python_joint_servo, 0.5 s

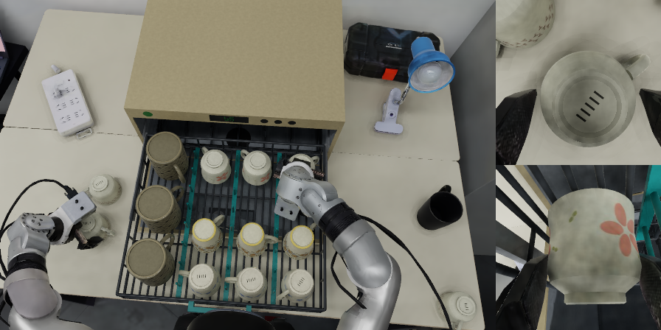R joints -107 -41 99 28 -27 -19 55, 434 -109 135, 55 -15 -82, 27 96 0, 63. L joints -67 81 -96 47 -63 -1 -59, 293 360 37, 30 -32 -90, -71 -71 2, 78. Camera 78 -20 958, 40 3 -92, 7 -100 0
right.servo_j([-1.862, -0.715, 1.719, 0.486, -0.476, -0.336, 0.964])
right.gripper.move(0.063)
left.servo_j([-1.166, 1.412, -1.681, 0.815, -1.108, -0.022, -1.029])
left.gripper.move(0.078)

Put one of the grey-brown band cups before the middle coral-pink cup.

right.servo_j([-1.846, -0.709, 1.727, 0.478, -0.483, -0.331, 0.959])
right.gripper.move(0.078)
left.servo_j([-1.161, 1.402, -1.679, 0.830, -1.115, -0.026, -1.026])
left.gripper.move(0.047)
